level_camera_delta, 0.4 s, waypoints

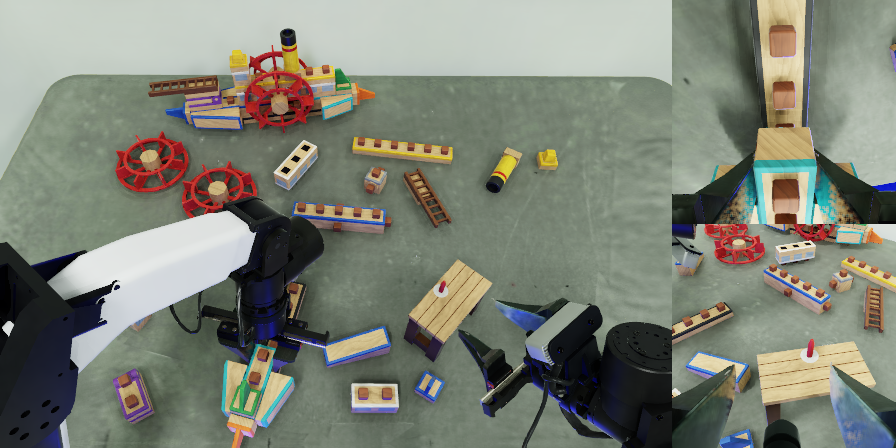R 175 544 237, -54 45 71, 80 0 60, 57. L -99 669 233, -6 96 -26, 97 -1 -25, 31. Camera 715, 0 82 57, 100 0 0

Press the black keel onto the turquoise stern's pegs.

R500499500500500500501 L501504500500499500469
